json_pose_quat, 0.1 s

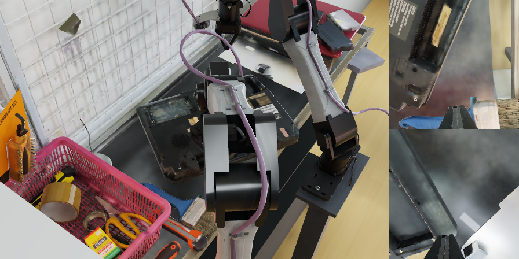R 411 -392 125, -5 10 -99, 53 -84 -11, 0. L 220 -40 117, 17 -13 -98, -97 14 -18, 0. Camera -117 488 875, 40 -55 -73, -81 -58 -1
{"right": {"position": [0.411, -0.392, 0.125], "rotation": [0.055, -0.960, -0.276, 0.013], "gripper": 0.000}, "left": {"position": [0.220, -0.040, 0.117], "rotation": [0.021, -0.647, 0.755, -0.103], "gripper": 0.000}}

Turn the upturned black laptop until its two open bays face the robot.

{"right": {"position": [0.406, -0.389, 0.125], "rotation": [0.055, -0.962, -0.267, 0.028]}, "left": {"position": [0.225, -0.034, 0.123], "rotation": [0.038, -0.661, 0.741, -0.117]}}
